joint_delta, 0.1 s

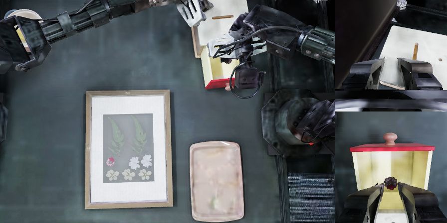R joints -40 -10 37 1 63 -136, 175 -256 95, -1 -1 -100, -11 99 -1, 21. L joints 28 52 -47 -7 32 9, 328 -198 122, 30 -73 -62, -93 -38 -1, 24. Camera -79 -55 810, 14 -4 -99, -1 -100 4

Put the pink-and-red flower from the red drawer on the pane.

R554468452498572556498 L501508490506519492499
